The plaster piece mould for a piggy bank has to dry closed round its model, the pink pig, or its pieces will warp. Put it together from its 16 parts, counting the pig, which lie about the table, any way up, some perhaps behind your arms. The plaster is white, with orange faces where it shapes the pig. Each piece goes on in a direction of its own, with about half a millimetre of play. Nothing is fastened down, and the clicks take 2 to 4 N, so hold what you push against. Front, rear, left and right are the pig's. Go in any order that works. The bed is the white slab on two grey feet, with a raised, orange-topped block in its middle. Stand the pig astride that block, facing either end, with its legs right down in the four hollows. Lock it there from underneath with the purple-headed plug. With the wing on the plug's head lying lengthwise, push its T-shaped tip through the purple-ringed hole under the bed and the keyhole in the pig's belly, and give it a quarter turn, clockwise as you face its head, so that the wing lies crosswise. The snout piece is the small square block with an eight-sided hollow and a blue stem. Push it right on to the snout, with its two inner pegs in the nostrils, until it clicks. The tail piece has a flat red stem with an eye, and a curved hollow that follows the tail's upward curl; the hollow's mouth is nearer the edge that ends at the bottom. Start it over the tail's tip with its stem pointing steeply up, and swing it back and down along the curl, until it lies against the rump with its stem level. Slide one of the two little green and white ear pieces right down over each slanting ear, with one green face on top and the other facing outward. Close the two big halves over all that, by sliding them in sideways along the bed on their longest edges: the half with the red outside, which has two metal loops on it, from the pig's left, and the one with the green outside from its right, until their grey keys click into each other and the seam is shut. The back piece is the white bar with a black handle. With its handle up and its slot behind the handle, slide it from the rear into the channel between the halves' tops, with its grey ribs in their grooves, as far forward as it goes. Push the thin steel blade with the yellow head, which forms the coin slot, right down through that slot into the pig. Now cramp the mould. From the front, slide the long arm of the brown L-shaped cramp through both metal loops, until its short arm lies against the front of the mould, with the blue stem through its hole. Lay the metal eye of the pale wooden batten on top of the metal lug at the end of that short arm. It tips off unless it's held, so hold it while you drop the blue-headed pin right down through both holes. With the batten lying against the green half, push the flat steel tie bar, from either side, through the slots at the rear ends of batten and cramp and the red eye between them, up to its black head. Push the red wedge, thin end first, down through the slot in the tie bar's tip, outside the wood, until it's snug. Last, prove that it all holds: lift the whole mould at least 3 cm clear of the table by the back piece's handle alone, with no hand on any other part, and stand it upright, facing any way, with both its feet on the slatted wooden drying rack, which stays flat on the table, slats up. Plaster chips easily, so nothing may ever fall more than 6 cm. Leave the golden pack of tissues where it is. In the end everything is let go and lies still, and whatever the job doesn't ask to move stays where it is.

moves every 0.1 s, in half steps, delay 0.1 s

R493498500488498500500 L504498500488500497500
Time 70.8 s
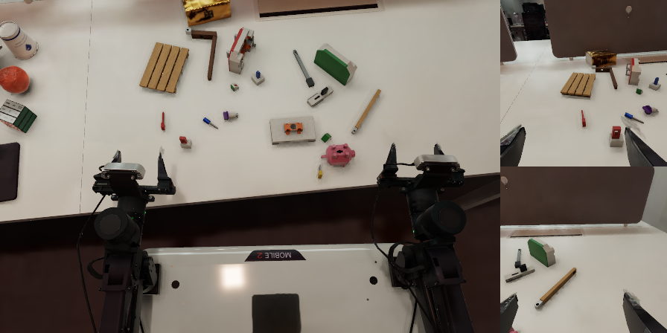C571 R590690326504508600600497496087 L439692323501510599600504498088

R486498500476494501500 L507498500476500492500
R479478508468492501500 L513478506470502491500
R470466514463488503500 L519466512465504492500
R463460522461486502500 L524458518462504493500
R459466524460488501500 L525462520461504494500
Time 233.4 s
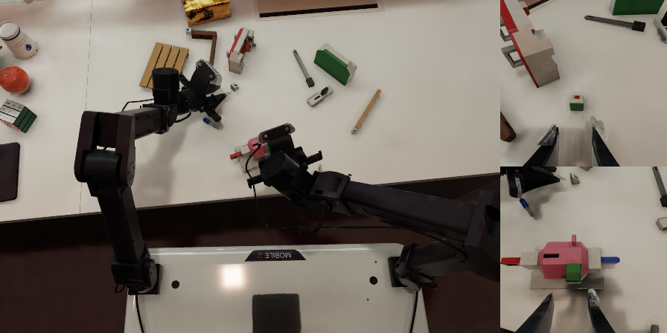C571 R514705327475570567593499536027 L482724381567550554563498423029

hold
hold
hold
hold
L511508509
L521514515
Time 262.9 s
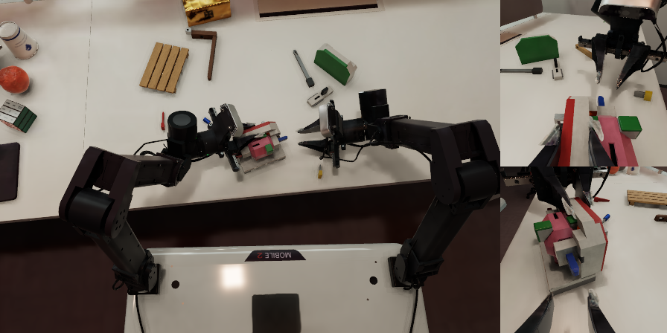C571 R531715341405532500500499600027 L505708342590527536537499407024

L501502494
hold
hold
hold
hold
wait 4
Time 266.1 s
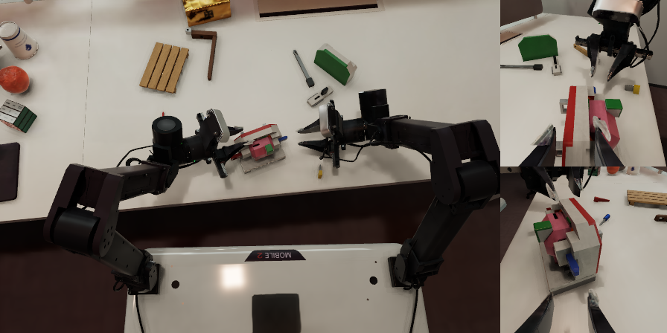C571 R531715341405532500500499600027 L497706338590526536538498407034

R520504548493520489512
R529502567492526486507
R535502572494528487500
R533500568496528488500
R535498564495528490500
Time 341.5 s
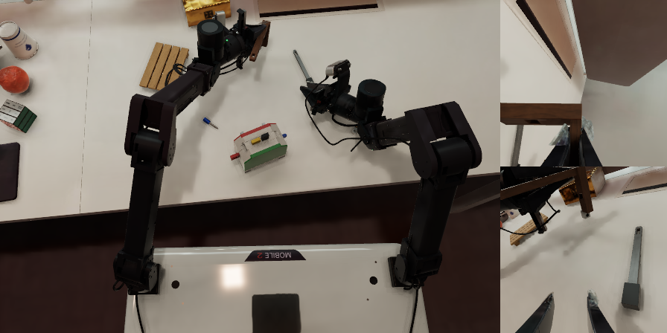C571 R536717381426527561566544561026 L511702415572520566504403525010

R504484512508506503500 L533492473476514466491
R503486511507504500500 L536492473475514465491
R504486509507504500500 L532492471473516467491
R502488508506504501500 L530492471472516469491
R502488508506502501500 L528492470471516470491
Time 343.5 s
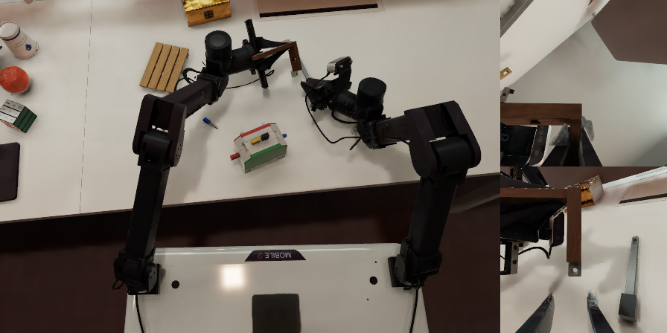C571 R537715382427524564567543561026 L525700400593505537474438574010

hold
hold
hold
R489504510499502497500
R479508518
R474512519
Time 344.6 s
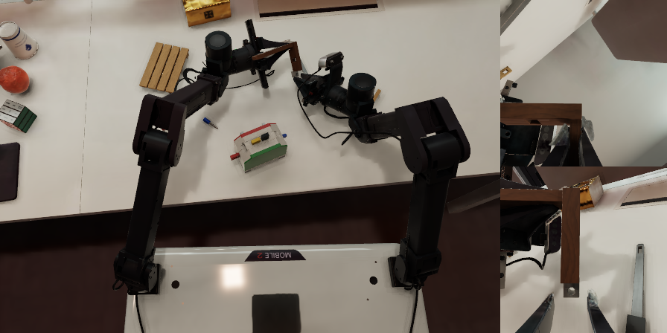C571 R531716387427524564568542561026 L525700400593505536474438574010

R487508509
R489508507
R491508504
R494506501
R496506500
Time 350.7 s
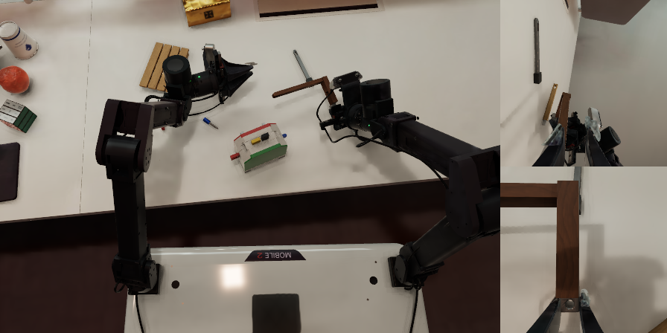C571 R557720362469578554592509539014 L501703383593507536502401513019

R542508437484498476490 L478504475534504514500
R532506452487500483490 L484504480526504511500
R505510454490498486490 L482504479529502511500
R485512446490496486490 L478506472534502514500
R484510457491496492490 L475506465542504517500
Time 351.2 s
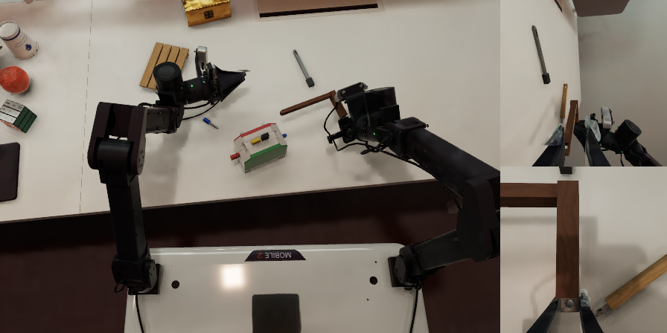C571 R560720351478585548591500541014 L496704377593508536512401490019

R497510479493500496490 L473504467543504518500
R505510492 L476504466543504518500
R506508494 L478506463543504518500
R503508495 L477506462543504518500
R501508494 L477506462543504518500
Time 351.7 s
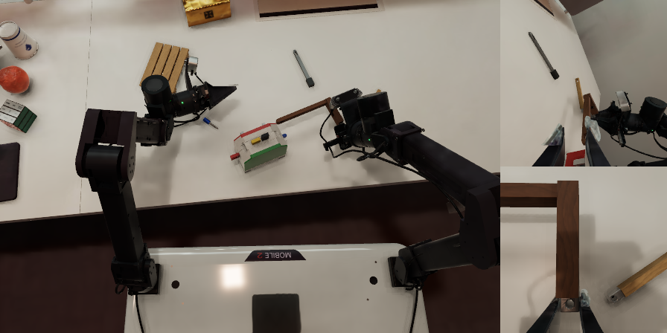C571 R559720349479586547591500541014 L490705369593508536524412459019

R501506494 L477504462543504518500
R502506497 L479506461542504517500
L480506460542504517500
L480506460542504517500
L482504458543504518500
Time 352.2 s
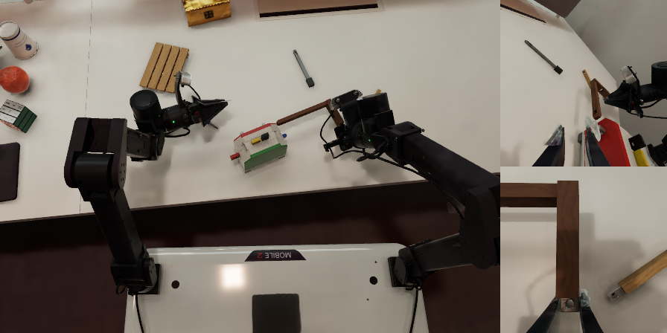C571 R559721348480587546591500541014 L484706360593508537532433433019

L482506458542504517500
L484506457540504515500
L484506457539504517500
L485506455539504517500
L485508455537504516500
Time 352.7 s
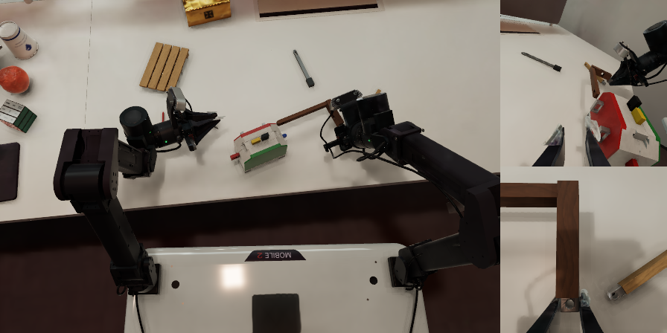C571 R559721348480587545591500541014 L479706348592509537538465414019

L489508458535504515500
L492506464532504513500
L492506471524502510500
L494504482513502506500
L497504486511502505500
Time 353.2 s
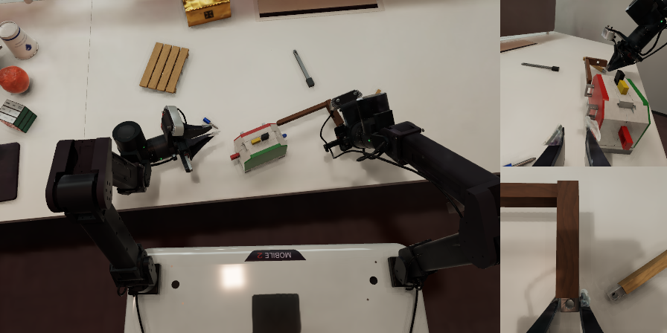C571 R559721348480587545591500541014 L477707342592509538538486409019

L498506485511502505500
L497506482511502505500
L497504482511502505500
L497506482510502504500
L498506485508502505500
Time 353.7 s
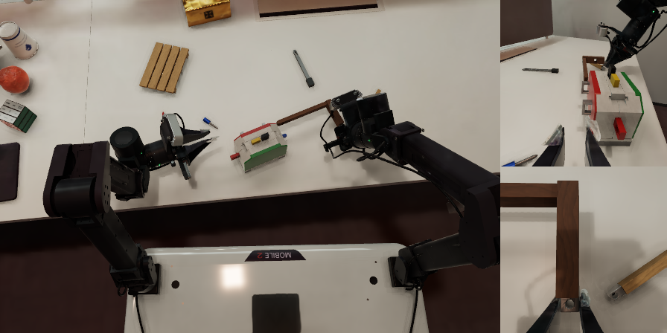C571 R559721348480587545591500541014 L477707338592508538538496408019

L499506490
L499506494
L500508496
L500508496
L502508497
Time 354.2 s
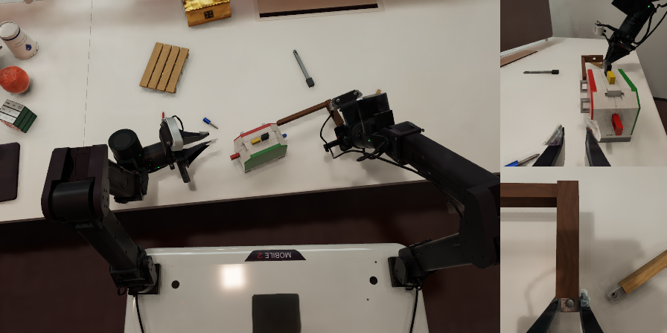C571 R559721348480587545591500541014 L476707338592509538538501407019

L502508497
L501508498
L501506498
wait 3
R497498498
R493498496501502498490
R490498496
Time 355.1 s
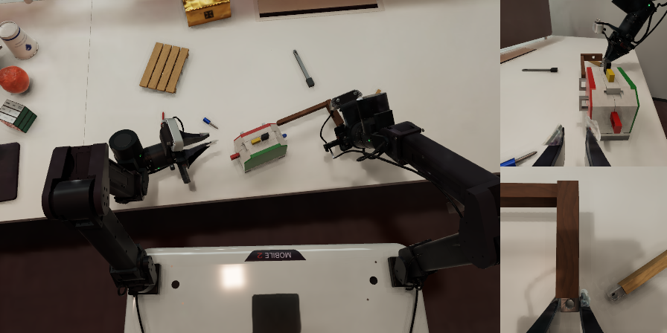C571 R559721348481587546591499541014 L476707337592509537538499407019

R490498496
R487498494
R482498491
R479498489
R480498490
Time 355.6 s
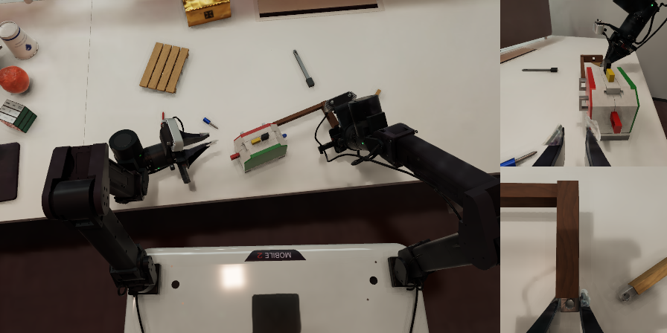C571 R555721347481587546591499541014 L476707337592509537538499407019

R483498489
R485498490
R486498492
R488500493
R488500493
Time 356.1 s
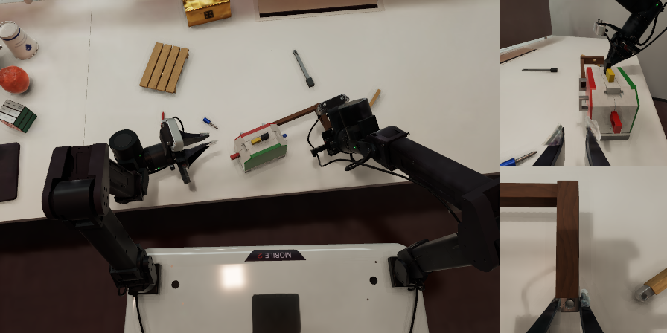C571 R551721345481587546592499540014 L476707337592509537538499407019

R492500495
R494500494
R496500495
R496500495
R496500495
R496500495
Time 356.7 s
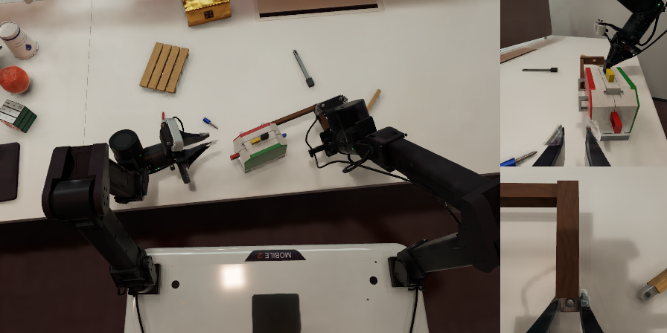C571 R551721345482587547592498539014 L476707337592509537538499407019

R496500495
R498502496
R498502496
R498502496
R498502496
hold
R496502500496496502490
R493500503496494502490
R493500503496494502490
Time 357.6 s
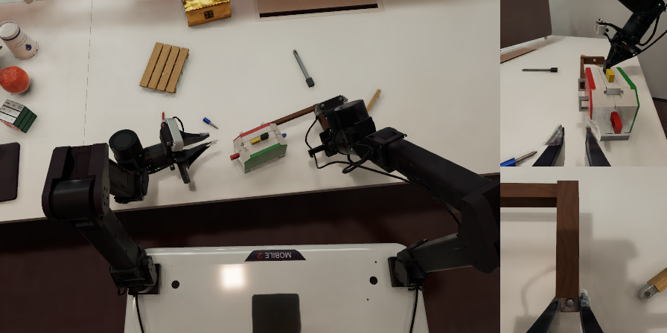C571 R551721345482587546592499539014 L476707337592509537538499407019

R494500501
R496500500
R496500500
R496500500
R496500500
R496500500
R496500500
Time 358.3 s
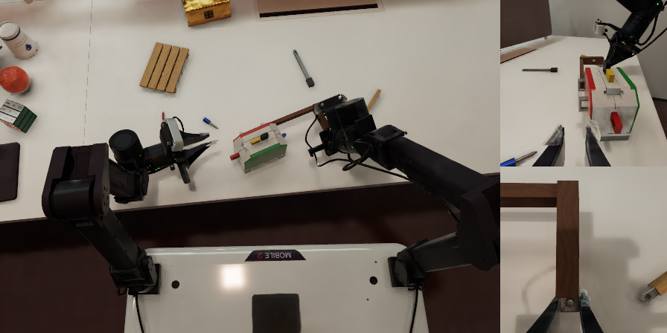C571 R551721345481587545591499540014 L476707337592509537538499407019

R496500500
R497500498
hold
R503500502
R503500502
R493500496
R483498489503504499490
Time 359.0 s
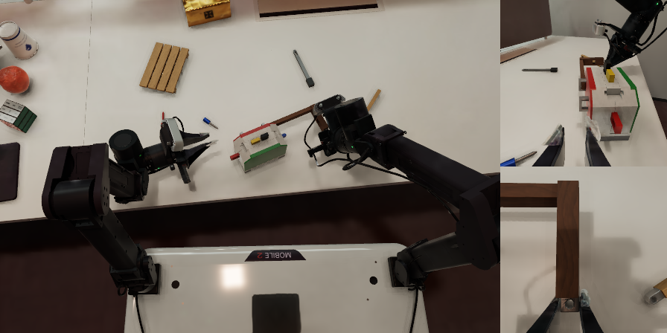C571 R549721345479587544591500542014 L476707337592509537538499407019

R473498486
R469500485
R469500485
R472500487
R479500492
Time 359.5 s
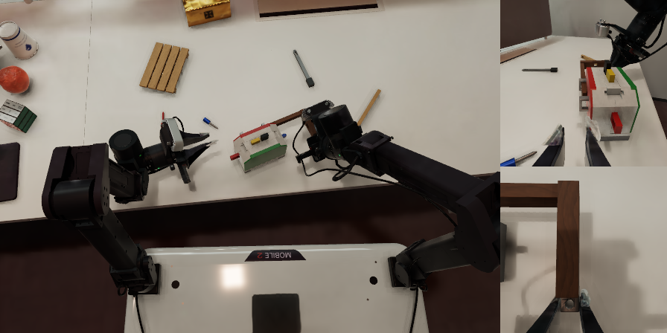C571 R541721341479587545591500542014 L476707337592509537538499407019

R483500494
R487500494
R489500495
R494500499
R494500499
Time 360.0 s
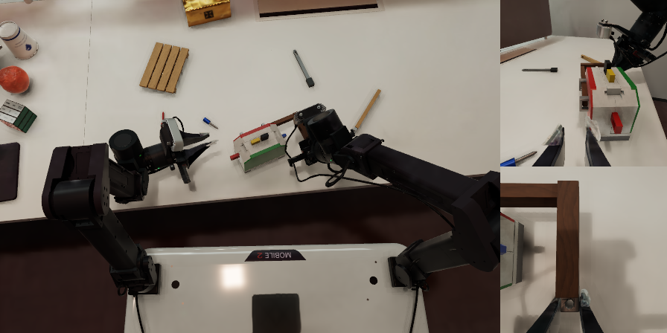C571 R537721339479587545591500542014 L476707337592509537538499407019

R492500497
R492500497501500498490
hold
hold
hold
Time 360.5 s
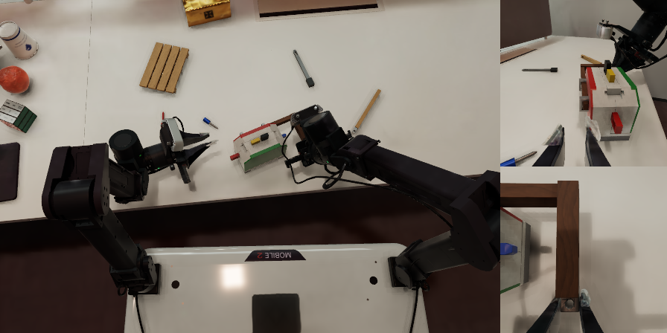C571 R536721338479587545591500542014 L476707337592509537538499407019

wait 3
L504518517489492507486
L508538533477484514486
L516542543472482525493
L521536542475486532500
L521528527479492537500
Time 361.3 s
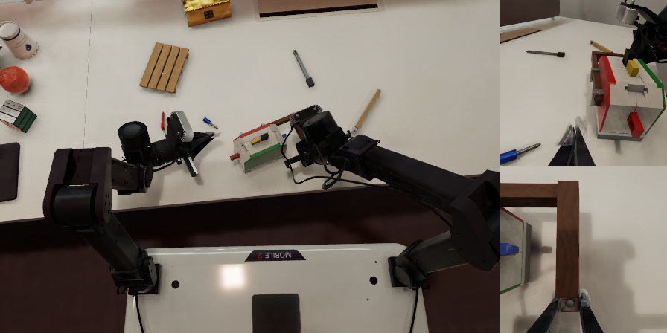C571 R536721338479587545591500542014 L480713344587526542545492411001

L518528513478494538500
L514522500481498538500
L513516491484502537500
L507510481486504538500
L504506474487506539500
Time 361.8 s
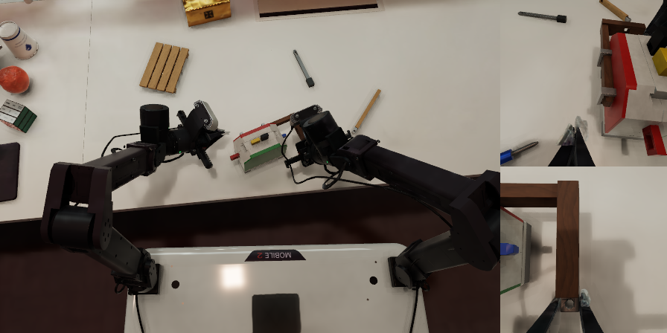C571 R536721338479587545591500542014 L484716344574557535547494412001

L498502466487510539500
L496498462488512538500
L492494460489512536500
L490492463491510530500
L490492470492508524500
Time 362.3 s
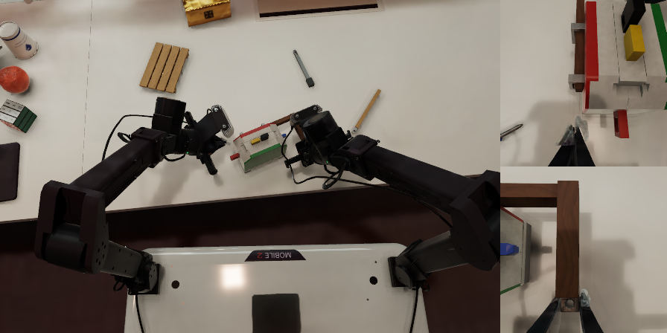C571 R536721338479587545591500542014 L484715336560576525540498409001

L501494484495506516500
L509494494498504511500
L512494500500502507500
L512498503
L512498503499500506500
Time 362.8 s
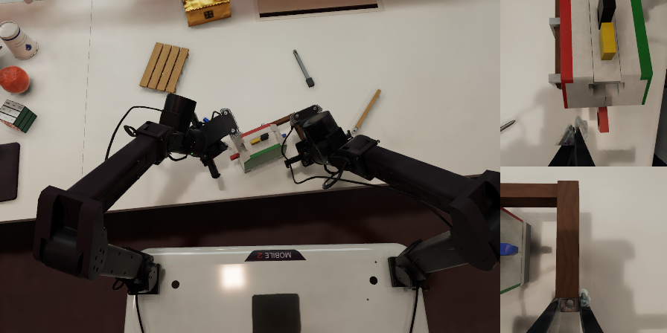C571 R536721338480587545591500542014 L486714334555581521537499407001

L512496503499502506500
L508496503
hold
hold
hold
